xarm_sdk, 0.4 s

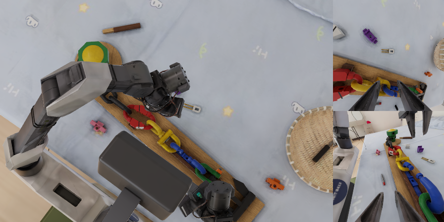R 178 -85 91, 11 69 -71, 95 -28 -13, 22. L 334 56 131, 5 -40 -92, 33 -86 39, 33. Camera 167 -38 1190, 15 11 -98, 58 -82 0
right.set_servo_cartesian([177.5, -85.5, 91.2, -169.7, -43.4, 66.5])
right.set_gripper_position(202)
left.set_servo_cartesian([333.5, 56.5, 131.2, 157.1, 5.2, 18.6])
left.set_gripper_position(302)

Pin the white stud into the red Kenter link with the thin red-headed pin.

right.set_servo_cartesian([160.4, -60.0, 63.6, -187.9, -44.2, 93.6])
right.set_gripper_position(197)
left.set_servo_cartesian([365.6, 129.0, 119.7, 168.9, -3.7, -8.2])
left.set_gripper_position(398)
